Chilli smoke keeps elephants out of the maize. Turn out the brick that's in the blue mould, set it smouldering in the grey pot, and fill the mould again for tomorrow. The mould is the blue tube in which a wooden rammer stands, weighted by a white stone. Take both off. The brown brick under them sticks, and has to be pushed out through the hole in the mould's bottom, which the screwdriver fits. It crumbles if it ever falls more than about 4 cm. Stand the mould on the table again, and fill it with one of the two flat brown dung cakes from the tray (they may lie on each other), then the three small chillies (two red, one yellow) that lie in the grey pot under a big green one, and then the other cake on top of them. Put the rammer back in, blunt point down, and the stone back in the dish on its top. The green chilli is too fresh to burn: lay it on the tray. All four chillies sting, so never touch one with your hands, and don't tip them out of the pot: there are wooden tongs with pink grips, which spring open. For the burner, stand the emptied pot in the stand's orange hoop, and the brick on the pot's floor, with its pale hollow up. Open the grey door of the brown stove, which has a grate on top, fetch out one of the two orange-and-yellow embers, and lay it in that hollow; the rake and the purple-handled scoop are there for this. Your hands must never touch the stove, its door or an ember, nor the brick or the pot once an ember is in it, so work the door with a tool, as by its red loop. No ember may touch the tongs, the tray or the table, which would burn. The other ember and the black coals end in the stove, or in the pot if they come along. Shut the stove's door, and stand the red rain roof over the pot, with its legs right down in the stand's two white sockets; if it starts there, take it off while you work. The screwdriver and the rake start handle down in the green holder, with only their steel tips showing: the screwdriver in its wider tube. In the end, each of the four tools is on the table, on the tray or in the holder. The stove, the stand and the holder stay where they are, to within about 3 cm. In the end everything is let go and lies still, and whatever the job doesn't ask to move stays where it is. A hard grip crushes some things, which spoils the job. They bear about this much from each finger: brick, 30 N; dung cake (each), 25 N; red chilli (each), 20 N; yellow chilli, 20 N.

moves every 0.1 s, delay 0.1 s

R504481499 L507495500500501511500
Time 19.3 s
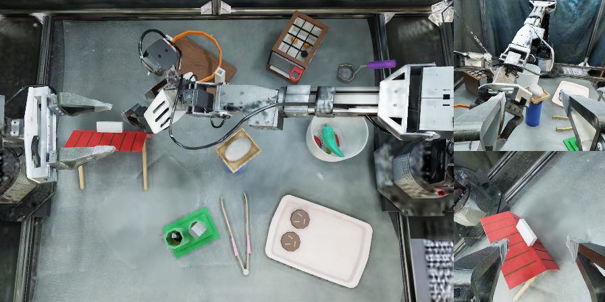C579 R458676311418555517547548574065 L460641289599501512512490401065

R507461499 L515491500501502523500
R514442497 L515483500502502529500
R519430496501499503500 L511480499502503530500
R527431492503497501500 L501478498502504530500
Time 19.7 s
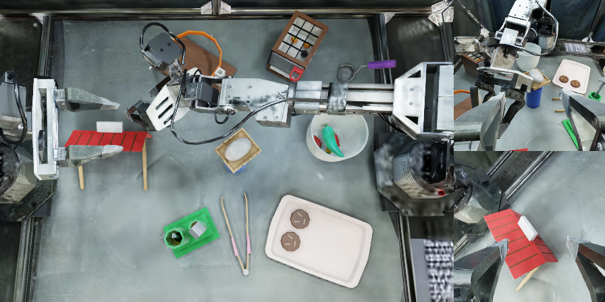C579 R462668310420558516549547574065 L463639289595528510512493401065

R535439490504496497500 L494476497501505530500
R543449486506494492500 L484473497501505530500
R548457483507491489500 L478471497501505530500
R552462479508489488500 L470468496501505530500
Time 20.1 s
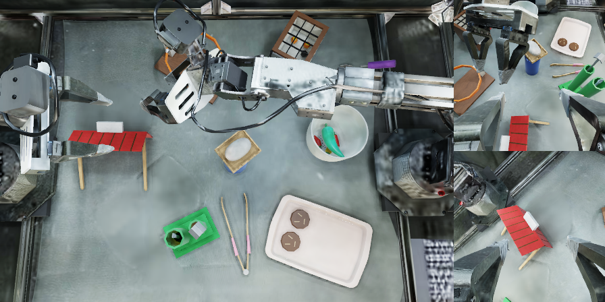C579 R475650308423562516548539579065 L460633287578563505508498400065

R553466478507488487500 L464467496501506530500
R555470477507487487500 L475477497501504519500
R556472478506487487500 L489486499501502508500
R557474478506487487500 L498492500
